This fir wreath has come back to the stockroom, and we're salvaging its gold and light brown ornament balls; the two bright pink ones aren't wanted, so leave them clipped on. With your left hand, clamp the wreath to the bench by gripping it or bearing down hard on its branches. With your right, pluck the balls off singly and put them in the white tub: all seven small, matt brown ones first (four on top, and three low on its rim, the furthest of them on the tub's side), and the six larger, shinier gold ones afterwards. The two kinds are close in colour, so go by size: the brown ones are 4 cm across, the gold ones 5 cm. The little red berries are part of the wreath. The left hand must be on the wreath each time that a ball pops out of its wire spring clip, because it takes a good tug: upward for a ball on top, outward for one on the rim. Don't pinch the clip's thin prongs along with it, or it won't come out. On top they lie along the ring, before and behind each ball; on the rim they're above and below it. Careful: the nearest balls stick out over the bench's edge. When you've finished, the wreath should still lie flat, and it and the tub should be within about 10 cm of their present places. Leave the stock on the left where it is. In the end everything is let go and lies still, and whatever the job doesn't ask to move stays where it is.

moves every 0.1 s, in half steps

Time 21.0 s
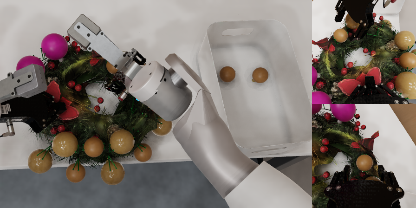C567 R513688347481582554444536425058e576622249 L489692324577557529533503406001e426635228

R499496501 L476546482491496508506
R500496503 L475546483491498508506
R500496503 L475546483490498507506
L475546483489496508506
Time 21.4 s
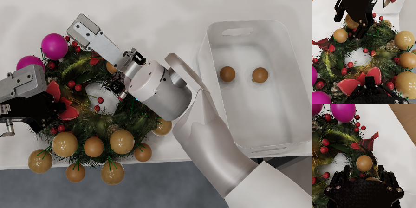C567 R513688347481582554445537425058e576621249 L489692324577557528532503405001e427635228

L475546483490496510505
L476546482491496508505
L476546482491498508506
L475548483491498508506
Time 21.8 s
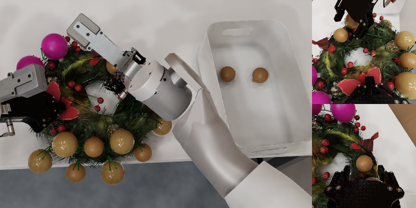C567 R513688347481582554445537425058e576621249 L489692324577557528533503406001e426635228

L475546483491498508506
L475546483491496508505
L475546483491496508505
R499514510 L476546482491496508506
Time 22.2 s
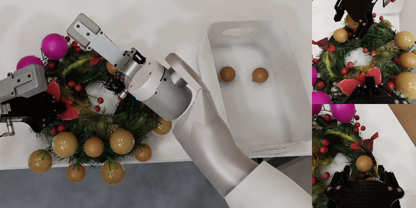C567 R513688347481582554444537425058e575621249 L489692324577557528533503406001e427635228

R496526518 L476546482491496508506
R493534518 L475546483491498508506
R491532517 L475546483491498508506
R494524511 L475546483491496508505
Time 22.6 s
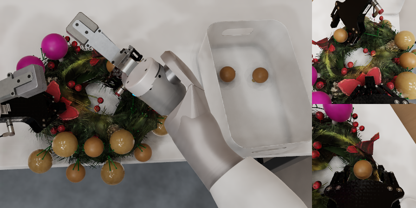C567 R512694351481582555444537425058e569622250 L489692324577557529533503406001e426635228

R496516507 L475546483491496508505
R497508503499500499460 L476546482490496510506
R500504500500500497460 L476546482489498508506
R504504501500500497460 L475546480490498507505
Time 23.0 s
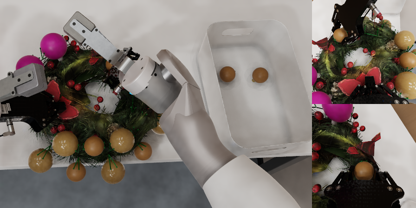C567 R511694352481582554445537425038e566622250 L489692324577557529533503406001e426635228

R504504499499500499463 L475546480491498508505
R504504499499500499463 L476548479491498508505
R504504499501500499463 L475548480491498508505
R503486503 L475546480491498508505
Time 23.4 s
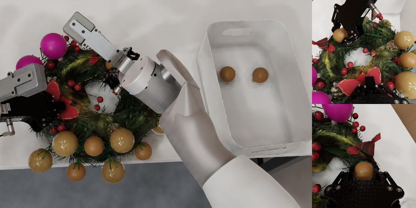C567 R511694352481582554445537425038e567621250 L489692324577557529533503406001e427635228

R501468504 L476546479491498508505
R510424507500502500490 L476548482491498508506
R517384509504504501490 L476548482491496508506
R542374506507504504490 L476548482491496508505
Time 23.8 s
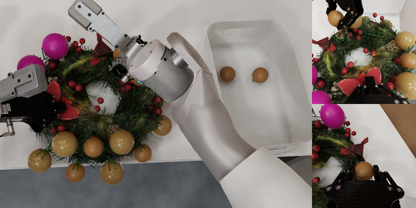C567 R515680352483582555443537427038e573616251 L489692324577557529533503406001e426635228

R561388499506502503490 L475548480491498508505
R599432497506504503490 L475546480490498507506
R617468496506504503490 L476546482490498507506
R630508489504504501490 L476548482490496510505
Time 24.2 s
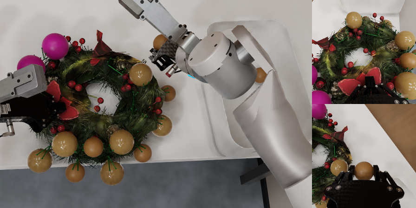C567 R532668352483580558441539429038e589612248 L489692324577557528533503405001e427635228

R627524489 L476548482491496508505
R626534488501504501490 L475546480491498508506
R629532490504506501490 L475546480491498508506
R622532489 L476546482491498508505
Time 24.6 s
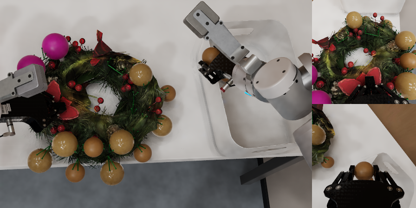C567 R561674350484578561439541432038e606613238 L489692324577557529533503406001e426635228

R616530489503504500490 L476546482491498508505
R583522493 L475546480491498508506
R552516493 L475546480491498508506
R518506496 L476546482491498508506
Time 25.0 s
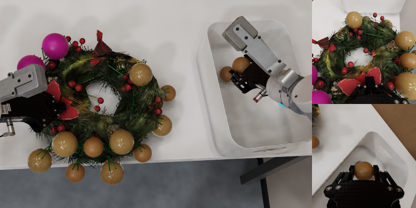C567 R576678349485577562438542434038e612613232 L489692324577557529533503406001e426635228

R507502499 L476548482491498508505
L475546480491498508505
R497498500 L476546482490498507506
R494498500 L476548482490496507506
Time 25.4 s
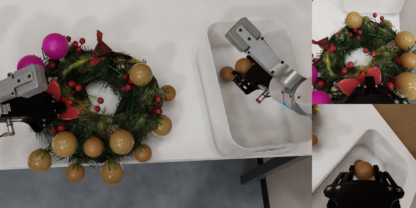C567 R577678349486577562438542434038e612613232 L489692324577557529533503405001e426635228

R494498500 L476546482491496508505
R497498500 L475546480491496508506
L475548480491498508506
L476548482489498508505
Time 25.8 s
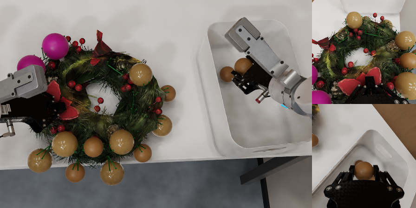C567 R577678349485577562438542434038e612613232 L489692324577557529533503406001e426635228

L476546482489498508505
L476546482491496508506
L476546482491496508506
L475548480491498508505
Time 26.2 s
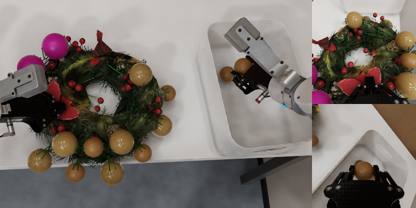C567 R577678348485577562438541434038e612613232 L489692324577557529533503406001e426635228

L475548480491498508505
L476546482490498507506
R503524503501500501490 L476546482489498508506
R506548503 L476546482490496510505
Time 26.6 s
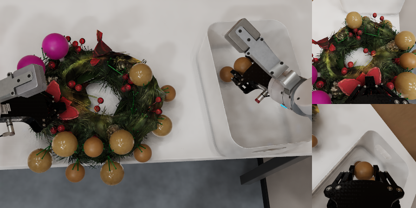C567 R577680349485576563438542434038e611615232 L489692324577557528533503406001e427635228

R513588501 L476546482491496508505
R514612506 L475546480491498508506
R516614501497502500490 L475546480491498508506
R514602500 L476546482491498508505
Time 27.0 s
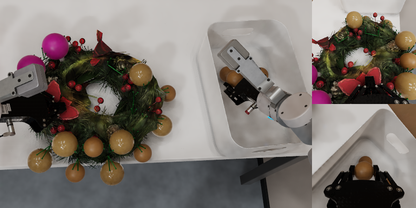C567 R580699351484576563437542434038e606621234 L489692324577557529533503406001e426635228

R511572500 L476548482491498508505
R507548499 L476546482491498508506
R503522500500500500514 L476546482491498508506
R500510500500500500513 L476546482491498508505
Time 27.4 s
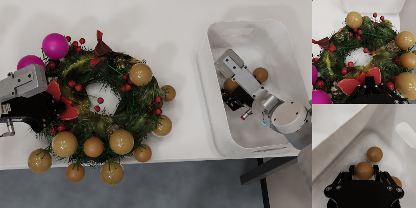C567 R581707351484576563437541434043e602625236 L489692324577557529533503406001e426635228

R501504499500500500511 L476546482491498508505
L476546482491498508506
L476546482491498508506
L476546482491498508505
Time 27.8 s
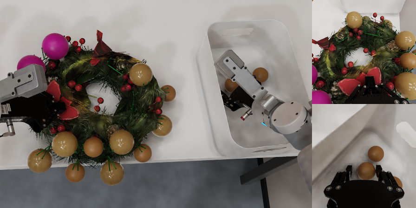C567 R581708351484576563437541434049e602625235 L489692324577557529533503406001e426635228

L476546482491498508505
R500480500500500503500 L476546482491498508506
R500458500499500507500 L476546482491498508506
R500416503497500511500 L476546482491498508505
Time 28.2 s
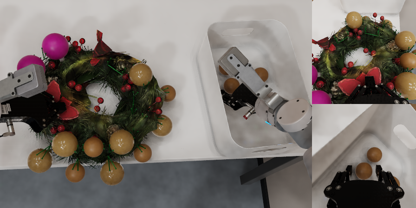C567 R581703350481577561436538433049e604623234 L489692324577557529533503406001e426635228

R501384504499500516500 L476546482491498508505
R500366506501500516500 L476546482491498508506
R500368503499500516500 L476546482491498508506
R470394476500500517509 L476546482491498508505
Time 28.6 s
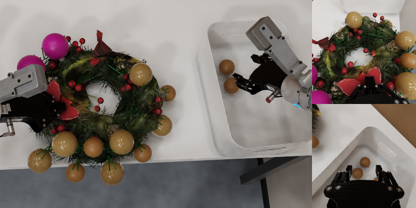C567 R579679349473575560432529433051e612615231 L489692324577557529533503406001e426635228

R448418453500500517509e541496456 L476546482491496508505
R427484426497498517505e533520451 L476548482491496508506
R420528422497498517500 L475548480490498507506
R421560412494498514500 L476546482490498507505
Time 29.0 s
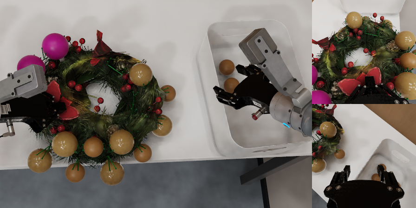C567 R565676336464572560429520433057e618617222 L489692324577557529533503406001e426635228

R420560414496498516500 L476546482490498510505
R420562414496498516500 L476546482490496510506
R421560415494498517500 L476546482491496508506
R421558415494498517500 L476546482491498508505
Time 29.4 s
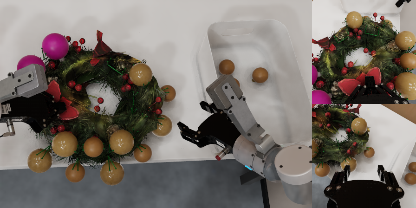C567 R549687320455568558428511432057e621623215 L489692324577557529533503406001e426635228

R421560415496498516500 L475548480491498508505
R425556419496498516500 L476546482491498508506
R429552423494498514500 L476546482491498508506
R451538445496498510500 L476546482491498508505
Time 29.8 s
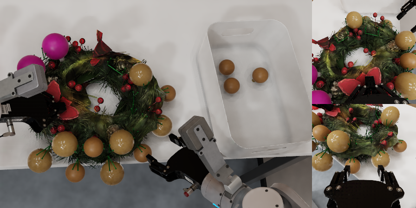C567 R535696306448564556428502431057e620628210 L489692324577557529533503406001e426635228

R466526463496498507500e493524484 L476546482491498508505
R484512484e494516489 L476546482490498507506
R493504493 L476546482490498507506
L476546482491496508505
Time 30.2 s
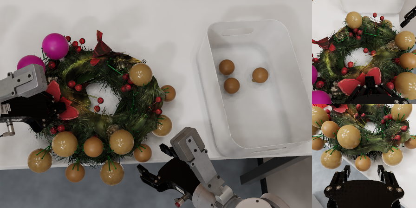C567 R532699303447564555428500431057e619631209 L489692324577557529533503406001e427635228

L476546482491496508505
L475548480491498508506
L476548482491498508506
L476546482490498507505
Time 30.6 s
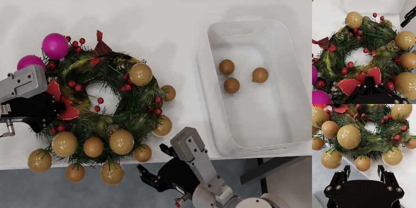C567 R532699302447564555428500431057e619631209 L489692324577557529533503406001e426635228

L476546482490498507505
L476546482491496508506
L476546482491496508506
L476548482491498508505
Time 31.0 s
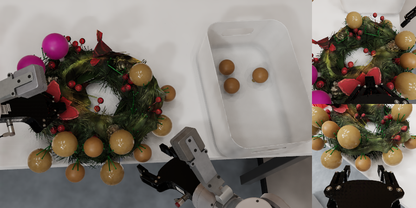C567 R532699302447564555428500431057e619631209 L489692324577557529533503406001e426635228

L476546482490498507505
L476546482489496508506
L476546482490496510506
L476546482491498508505
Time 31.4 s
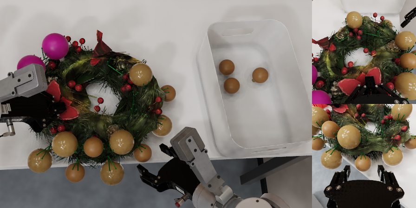C567 R532699302447564555428500431057e619631209 L489692324577557529533503406001e426635228

L475546480491498508505
L476548482491498508506
R489510508 L476548482491498508506
R480520517 L476546482491498508505
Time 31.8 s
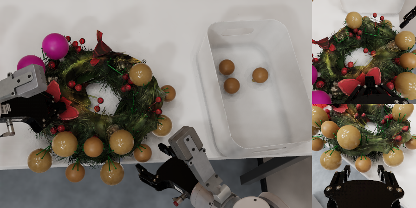C567 R531700303447564555428500431057e618632209 L489692324577557529533503406001e426635228

R477524520 L476546482491496508505
R482524521 L476546482491496508506
R486518517 L476548482490498507506
R490510513 L476548482489498508505
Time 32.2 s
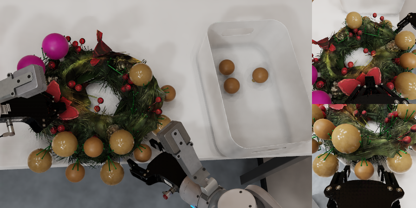C567 R528704307447564555428499431057e614636212 L489692324577557529533503405001e426635228

R496504507501500499460 L475546483490496510505
R499502501501500499460 L476546482491496508506
R500500500500500500460 L475546480491498508506
R500500500500500500463 L475546480491498508506
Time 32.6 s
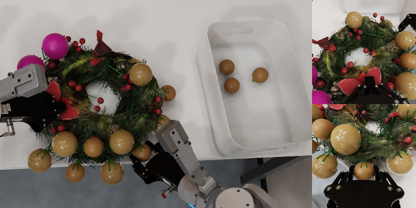C567 R527705307447564555428500431038e614636213 L489692324577557529533503406001e427635228

R500500500500500500463 L476546482491498508505
R500500500500500500463 L476546482491498508505
R513498490 L476546482491498508506
R526494477 L476546482491498508506
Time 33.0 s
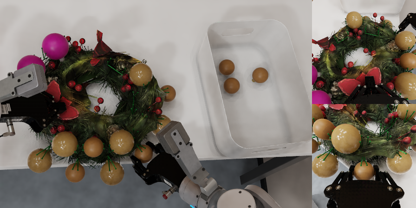C567 R528704307447564555428500431038e614636212 L489692324577557529533503406001e427635228

R557472483499510496490 L476546482491498508506
R579450495497518492490 L476546482491498508506
R588428528499524487490 L475546483491498508505
R588420551499528487490 L475546483491498508505
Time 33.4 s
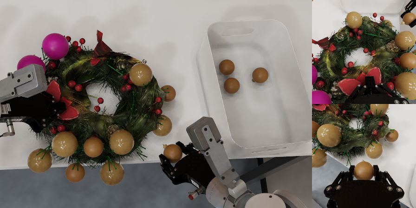C567 R544694307459569560419503442038e621628208 L489692324577557528533503406001e427635228

R583416567500528486490 L476546482491496508506
R586420572500528486490 L476546482491496508506
R587430579499528487490 L476548482491498508505
R590444588499528487490 L476548482491498508506
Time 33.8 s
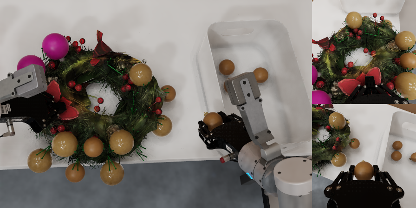C567 R562681321480574564409511459038e621625213 L489692324577557529533503406001e426635228

R586462595499528487490e467514547 L475546483491496508506
R585478599499528487490e457514556 L476546482491496508505
R579492596499528490490 L476546482489498508505
R576498594499526490490 L476546482489498508506
